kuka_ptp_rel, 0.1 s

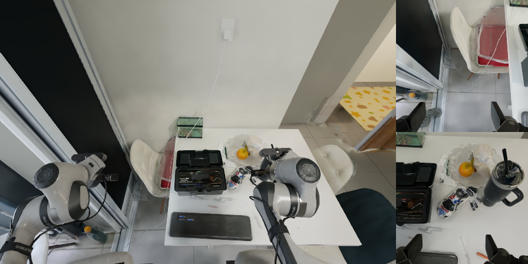R joints -2 -65 -9 -163 -7 128 -5, 351 -366 396, 50 -3 -87, -1 -100 2, 89. L joints 9 -63 5 -164 -3 127 10, 347 364 379, 47 -2 -88, 3 -100 4, 89. Camera -88 -31 1146, 69 -3 -73, -3 -100 2

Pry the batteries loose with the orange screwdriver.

R: PTP_REL {A1 0.31, A2 0.12, A3 -1.24, A4 0.07, A5 -0.26, A6 0.07, A7 -1.73}
L: PTP_REL {A1 -0.27, A2 -0.13, A3 -1.42, A4 -0.28, A5 -0.46, A6 -0.15, A7 -1.51}
L: GRIP(81.2)
